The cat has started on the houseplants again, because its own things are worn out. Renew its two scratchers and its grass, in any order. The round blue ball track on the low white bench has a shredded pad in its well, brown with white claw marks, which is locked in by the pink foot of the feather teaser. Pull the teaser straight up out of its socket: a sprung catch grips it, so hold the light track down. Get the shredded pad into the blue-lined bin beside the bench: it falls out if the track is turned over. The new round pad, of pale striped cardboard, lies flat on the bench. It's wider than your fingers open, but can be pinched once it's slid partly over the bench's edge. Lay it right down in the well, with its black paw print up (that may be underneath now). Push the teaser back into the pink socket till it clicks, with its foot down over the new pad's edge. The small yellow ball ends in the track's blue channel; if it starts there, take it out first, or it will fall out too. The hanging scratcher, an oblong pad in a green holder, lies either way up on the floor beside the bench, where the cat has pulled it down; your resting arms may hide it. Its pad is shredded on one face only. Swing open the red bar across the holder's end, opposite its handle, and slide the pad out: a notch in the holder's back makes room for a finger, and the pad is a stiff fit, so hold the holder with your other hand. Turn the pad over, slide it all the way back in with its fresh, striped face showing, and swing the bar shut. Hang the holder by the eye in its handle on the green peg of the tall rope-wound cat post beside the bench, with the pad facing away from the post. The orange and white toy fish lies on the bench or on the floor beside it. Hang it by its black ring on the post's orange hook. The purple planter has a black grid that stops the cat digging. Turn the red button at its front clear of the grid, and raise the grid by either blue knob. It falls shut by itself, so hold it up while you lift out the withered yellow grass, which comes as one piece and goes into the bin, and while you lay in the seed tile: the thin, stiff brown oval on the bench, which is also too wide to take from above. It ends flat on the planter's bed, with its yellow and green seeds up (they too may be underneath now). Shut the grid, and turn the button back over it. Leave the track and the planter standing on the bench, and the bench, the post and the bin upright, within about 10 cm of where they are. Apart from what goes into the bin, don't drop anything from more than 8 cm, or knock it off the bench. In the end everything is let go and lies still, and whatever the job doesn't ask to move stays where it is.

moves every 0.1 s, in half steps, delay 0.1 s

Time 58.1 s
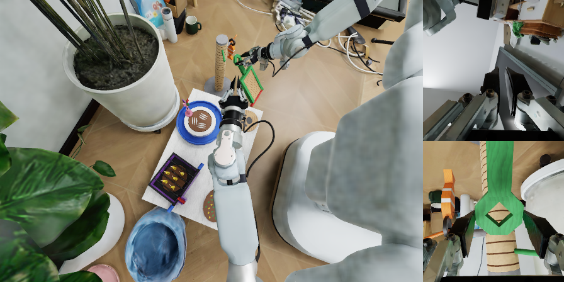C572 R530686418434566536448494415054e641570402 L519624350513510599403521510007e526637188

R476490458525516519490
R479492462523520520490
R476488463522522522490
R478488459520522521490
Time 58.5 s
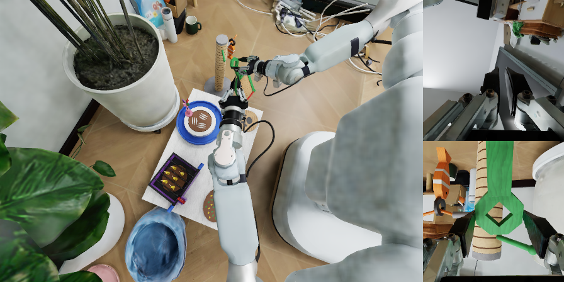C572 R526683411432547557438505422054e652605395 L519624350513510599403521510007e526637188

R479492462521522519490
R481492462519524519490
R483494463518526521490
R487498477510514514490
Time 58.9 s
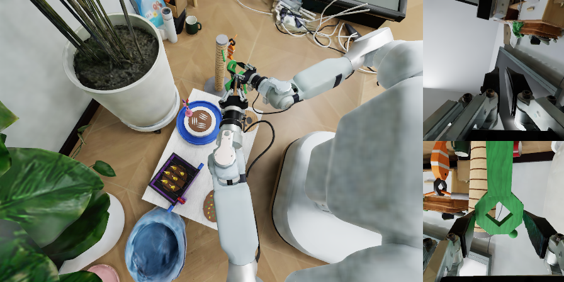C572 R522679405438525575424507435054e650632381 L519624350513510599403521510007e526637188

R492502480507512511490
R493488483512516514490e483568429
R490496474508516513490e482570420
R499504489503512505490
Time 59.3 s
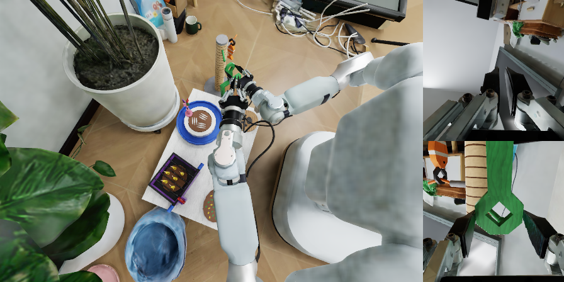C572 R520677400445513582418504444054e645646370 L519624350513510599403521510007e526637188

R498498493504508506490
R496490492508510509490
R494496485505510510490e483534450
R494494485505510510490e483534448
